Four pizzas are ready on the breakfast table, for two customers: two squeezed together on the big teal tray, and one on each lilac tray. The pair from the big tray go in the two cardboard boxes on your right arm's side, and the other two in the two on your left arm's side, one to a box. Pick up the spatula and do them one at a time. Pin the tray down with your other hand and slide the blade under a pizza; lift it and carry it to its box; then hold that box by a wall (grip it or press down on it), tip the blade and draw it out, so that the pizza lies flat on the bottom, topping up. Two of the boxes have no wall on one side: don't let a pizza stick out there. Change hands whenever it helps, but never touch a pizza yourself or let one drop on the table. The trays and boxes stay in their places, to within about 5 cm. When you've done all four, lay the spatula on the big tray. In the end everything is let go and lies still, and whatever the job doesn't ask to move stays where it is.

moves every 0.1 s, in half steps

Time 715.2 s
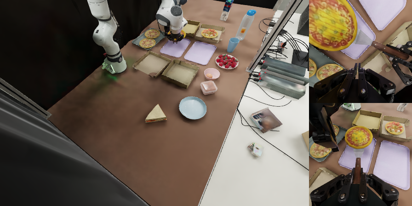C556 R531683523508589545599500483023e431553490 L513680547483595472522476405008e550562665

R505498511500502500490 L568432588508520506500
R507498525500506500490 L567436592509520504508
R509498536500510500490 L564440592508522506508
R509500556500514500490 L564446590508522506511
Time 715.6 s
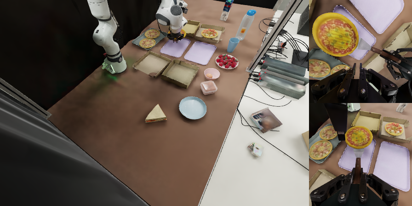C556 R532682526509589545598499482023e432553490 L523672556475594477513479403016e552556676

R508500572500518500490 L564450590508522506500
R507502586499520502490 L565458591511522505507
R505502592499524502490 L565462591510522507500
R506502595499524502490 L568472590510522507506
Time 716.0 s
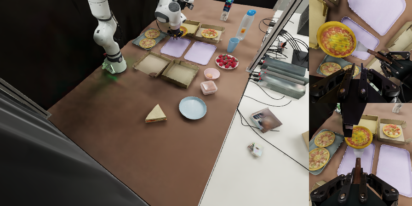C556 R533683539513589544596499473023e433554493 L533666566469593483503483401023e552553684

R508500596499526502490 L571478590510522507500
R509500595499524502490 L572488588510522507505
R511498594500524500490 L572496585511522508500
R516498595500524500490 L571506583511520508500
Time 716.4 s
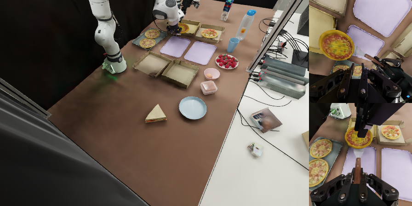C556 R533683553517589543593500462023e434555497 L545666576463593491492487401028e553552689

R519498594498524499490 L569512579511520508500
R520500596498524499490 L568522573510522510500
R522500597498522499490 L567530568510522510500
R522500597498522499490 L566540559513522509500
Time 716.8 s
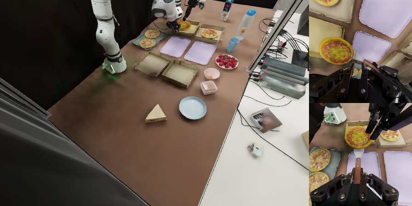C556 R534683568521589541588501452023e437556501 L556669585458591498483490402028e556552689

R525500596497522498490 L566552552513524509500
R526498595497522498490 L566566542516524509500
R528498596498522496490 L568572532516526509500
R529498594498520496490 L568576522517526507500
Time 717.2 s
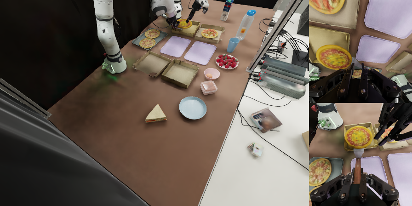C556 R535683582524590538582502443023e441559507 L565677591455589505473492404028e562554684

R530498593496520495490 L566578515517526507500
R529498580496518495490 L558578512517524507500
R530496565496514495490 L549572508515522506500
R527496551496510495490 L540562509514520505500
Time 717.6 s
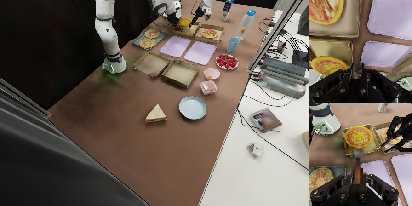C556 R536684594526590534577502436023e442562514 L573689592452587514464496407028e570560674

R526494533496508495490 L531550508512516504500
R524494522495506497490 L523540509510514503500
R520492514495504497490 L520532510510512500500
R516492512 L516524512510510500500
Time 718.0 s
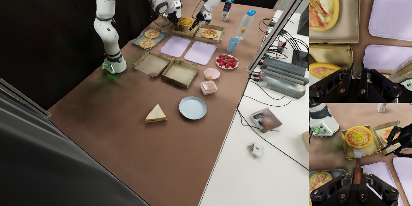C556 R537685597527590533575502434023e443564517 L575695592451586518460496408028e574564669

R515492510 L516520512508510499500
R511492508 L515516513508508499500
R511492505 L515516513508508499500
R512492504 L513518512508508499500
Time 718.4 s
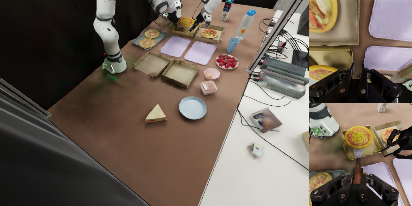C556 R538685598527590533575502434023e443565518 L575698592451585519459497409028e575565667

R512492504 L513520512508508499500
R512490504 L512516511508508499500
R509492504 L512512511507508497500
R506494502 L512506511507506497500
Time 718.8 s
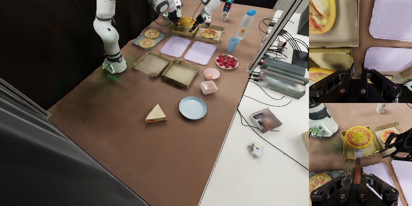C556 R539684599529590532574500433023e443565518 L576700592451585520458497409028e576566666

L512504511507506497500
L512502511507506497500
L512502511507506497500
L509502509506504499500
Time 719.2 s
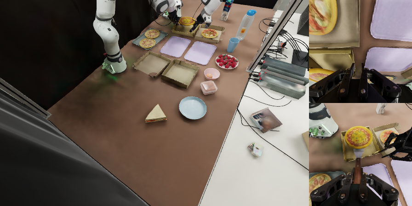C556 R539683599529590531575499433023e443565518 L577700593452585522456499410028e577567666

L505502506
hold
hold
hold
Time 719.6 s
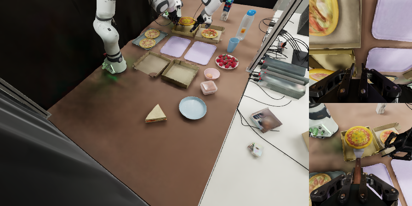C556 R539683599529590531575499433023e443565518 L577701594452584524455500411028e577567665

hold
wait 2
R500502500499502502490 L502498504
L504500508
R500504503498500503490 L509504521
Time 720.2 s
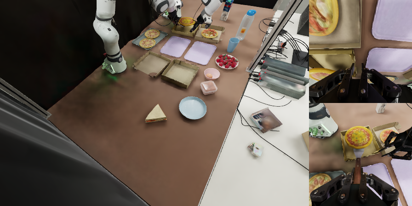C556 R539684599529591531574499433023e443565518 L578701594452584524455500411028e577567665

R502506504 L513508534
R505510506495500504490 L509518543
R507514507495500504490 L504526550
R507516507495502504490 L491536543
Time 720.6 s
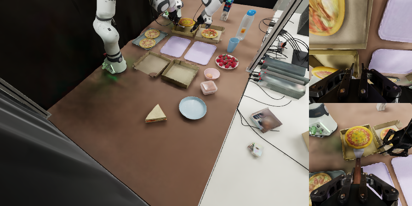C556 R539685599527592529574500433023e443565519 L579703598452584526456502410028e578568665

R507516510495500504490 L484544536
R509520511494500505490 L480546528494500498500
R511522513493500507490 L478544521494500498500
R514524515493500507490 L479536512493502500500
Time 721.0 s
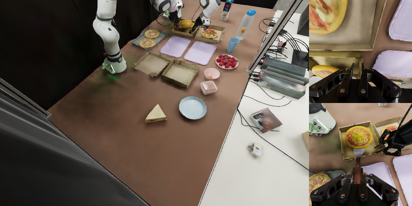C556 R540687600524594526574500433023e445567521 L577709602452584526456503410028e578568665

R514526518491502509490 L481526506493502500500
R514526518493500507490 L484516501493502500500
R514522518494500505490 L488510499493500500500
R513518516495500504490 L491508499493500500493
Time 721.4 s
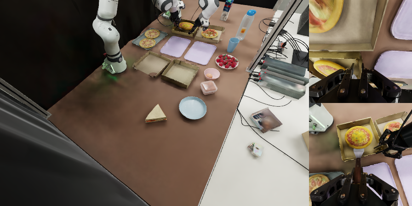C556 R542691602521595523574500433023e447571524 L576711603453584526456503410028e578568664

R511516513 L493506500493500500493
R507506507495500504490 L493506500493500500479
R502496504491500506490 L492506501493500500485
R495476494487500511490 L492504501494500501480
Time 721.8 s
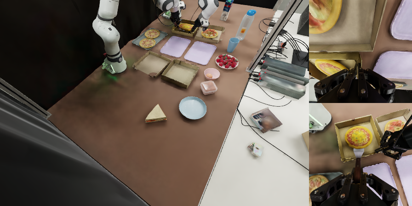C556 R543691602518596520574500433023e448572526 L576712603454585525455502411006e578568664

R487458488482500514490 L493500503496500502493
R478442479476500520490 L496496502496498502494
R473428473473500525490 L497494500
R471418475467500528490 L497494500
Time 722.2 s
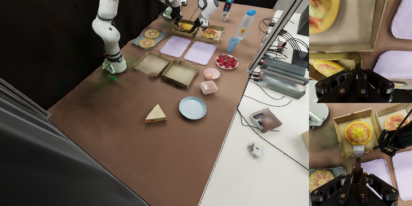C556 R541684599508599508574499433023e448572526 L575712603453585524455501411003e578568664

R473414476466500530490 L499494502
R476420478469500530490 L499494502
R480430483473498525490 L499494502
R480444480480498518490 L500494500
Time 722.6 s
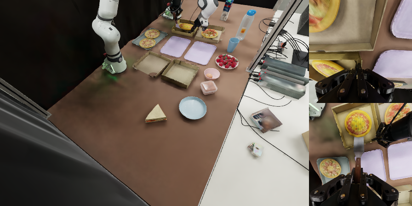C556 R536671595495600494574499432023e448572527 L575712603453585523456500410003e578568665

R475452477486498512490 L500496500
R468452472493498507490
R465450470498498503490
R462450471
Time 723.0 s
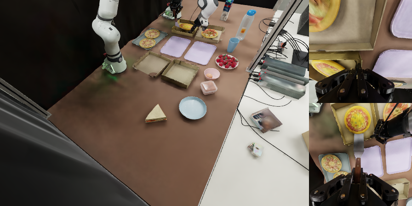C556 R535663592492599488573498432023e447572526 L575712603453585523456500410003e578568665

R459450471503498500490
R458456473503498500490
R458466473503496500490
R460476477
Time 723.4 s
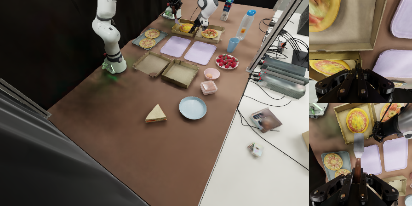C556 R533655589493599490573498432023e444567523 L575712603453585523456500410003e578568665

R465484480503496500490
R469492485
R470492486
R472492487504496501490
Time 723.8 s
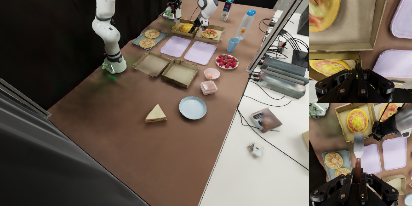C556 R532653588494599491573498432023e442565521 L575712603453585523456500410003e578568665

R472490487
R474492489
R475496490
R477500491
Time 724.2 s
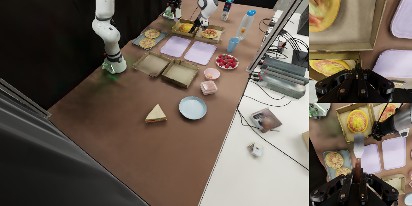C556 R531651587495599491573498432023e440564519 L575712603453585523456500410003e578568665

R479504492
R479506492
R479506492
R480504493
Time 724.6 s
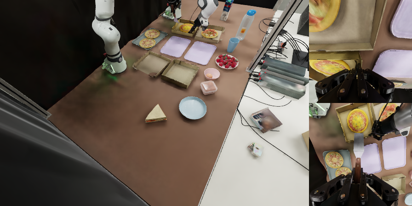C556 R530652586495599491573498432023e440563519 L575712603453585523456500410003e578568665

R484502498
R489500502
R494500505
R498500506
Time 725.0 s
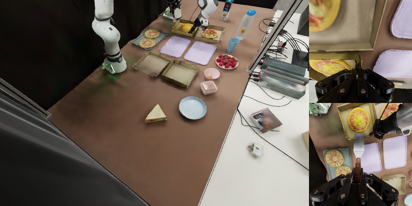C556 R528651586494599491574498433023e438562518 L575712603453585523456500410003e578568665

R501502506
R501502506
R501502506
R502502504
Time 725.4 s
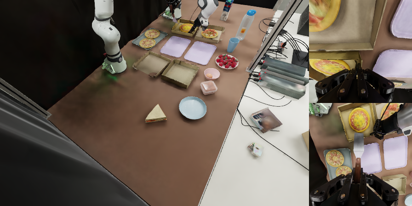C556 R528651586494600492574499433023e438562518 L575711603453585523456500410003e578568665

R503502502
R503502502
R504502501
R504502501
R504502501
R502502497500496500490 L503502500500500500514
